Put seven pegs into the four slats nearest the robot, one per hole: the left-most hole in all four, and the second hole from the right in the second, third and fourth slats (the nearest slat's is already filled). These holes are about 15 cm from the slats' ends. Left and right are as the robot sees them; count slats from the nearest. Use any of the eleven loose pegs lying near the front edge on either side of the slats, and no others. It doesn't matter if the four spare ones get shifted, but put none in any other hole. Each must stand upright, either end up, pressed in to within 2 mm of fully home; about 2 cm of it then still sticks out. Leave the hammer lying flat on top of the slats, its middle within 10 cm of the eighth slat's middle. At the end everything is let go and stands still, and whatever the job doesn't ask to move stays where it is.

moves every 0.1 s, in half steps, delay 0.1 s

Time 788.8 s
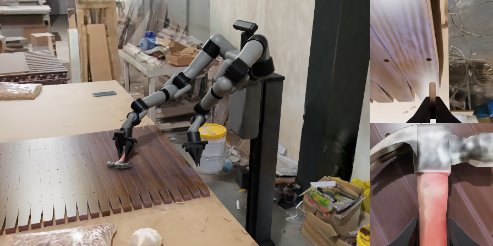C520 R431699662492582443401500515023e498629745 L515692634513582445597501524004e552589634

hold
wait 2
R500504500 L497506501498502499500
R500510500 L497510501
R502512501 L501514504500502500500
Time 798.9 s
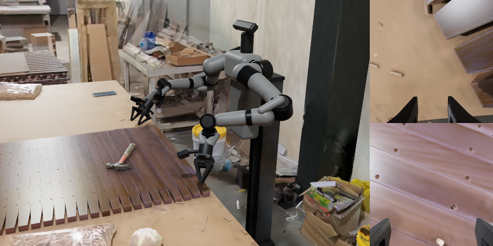C520 R433689763444572459435492576065e539644814 L516689593484580442520561577024e594623619

R509508539497506501500 L513520494505488508500
R512514545496508499500 L510520495505488508500
R507506558496510501500 L507508479503484514500
R505504574497514501500 L503504474502482518500e519558530
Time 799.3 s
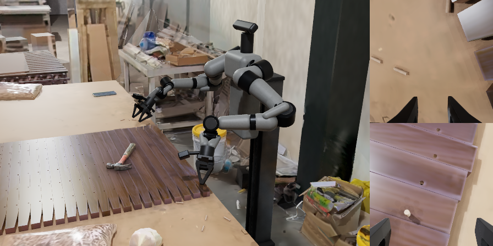C520 R434689775439570463440491580065e544645815 L517689589481579441507561579024e598631622

R508510541496508499500 L507512486503488510500e514548526
R507508541496508501500 L509518493507488511500
R505502557495512502500 L506508479505484517500
R504504576497516501500 L505504470502482518500
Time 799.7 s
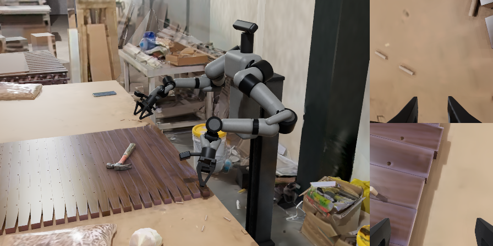C520 R434689786436569467447491584065e549646816 L517689585479577440493560580024e600640627

R506508543496508499500 L506508483503488510500e502540529
R504504542497508501500 L505508485502488511500e500546534
R502500558496512505500 L505508481503484516500
R504502576497514503500 L505508474502482518500
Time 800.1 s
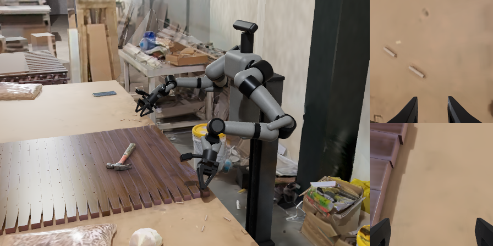C520 R434688800431567472455491589065e553647815 L517689580477575438478558578024e601648633

R509508546496508501500 L506504479502486511500
R505504546497508501500 L505504481502486511500e491534531
R502502560497512503500 L503504474501484515500e486540538
R502502577499516504500 L504508472503482520500
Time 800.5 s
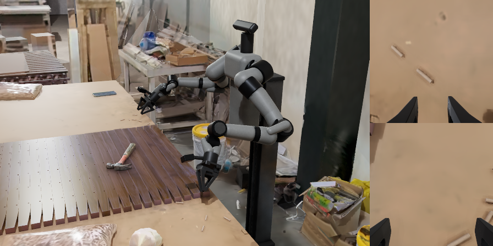C520 R435689809429566475461492592065e555648815 L518689575477573435466556575024e599653637

R505504546497508501500 L502506484503488514500
R505504546497508501500 L504502478502486513500
R501502562497514503500 L503504469501482520500
R500502564499516504500 L503500467500480519500e467532537
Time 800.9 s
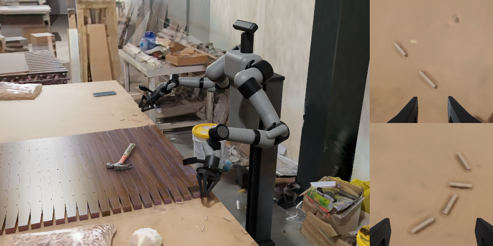C520 R436690821427565481469493595065e556648815 L518691571475572435453550573024e596658643

R499504555496516505500 L500500466501478522500e455534543
R493498559497518508500 L495506462504476529500
R493500559497522508500 L499506457502472530500
R495502549498524506500 L499506461502472529500
